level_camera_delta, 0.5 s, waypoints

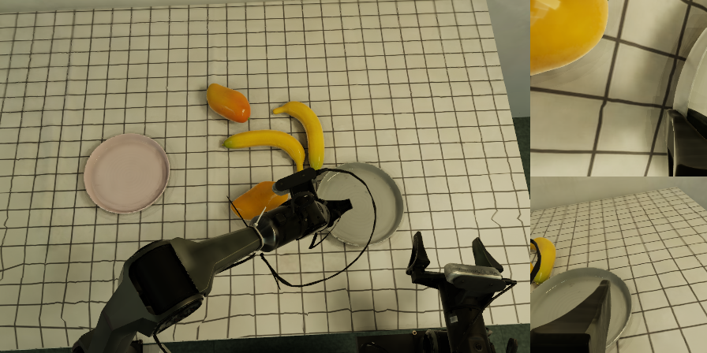R 321 821 167, 4 30 95, 99 12 -8, 100. L 112 945 248, 24 94 25, 92 -30 26, 3. Camera 972, 0 94 33, 100 0 0

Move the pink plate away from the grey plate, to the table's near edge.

R448499532453483512483 L413414520501499502497
